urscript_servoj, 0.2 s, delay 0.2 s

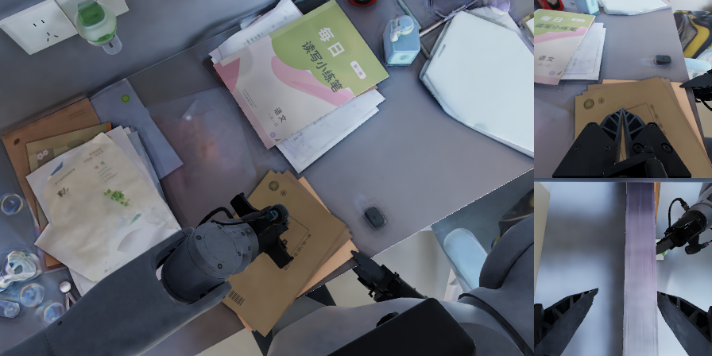R joints 44 77 -105 -59 -89 2 -78, 90 -152 -36, 95 32 0, 0 1 100, 76. L joints 48 -45 5 -119 -42 37 3, 214 -60 37, 11 -61 -79, -98 -17 0, 0. Camera 133 17 837, 20 -11 -97, -47 -88 0
servoj([0.7754, 1.3407, -1.8344, -1.0290, -1.5608, 0.0309, -1.3650]) # right
rq_move(22) # right
servoj([0.8405, -0.7931, 0.0831, -2.0742, -0.7387, 0.6510, 0.0524]) # left
rq_move(255) # left

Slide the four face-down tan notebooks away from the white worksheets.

servoj([0.7527, 1.3398, -1.8382, -0.9926, -1.5589, 0.0387, -1.3948]) # right
rq_move(27) # right
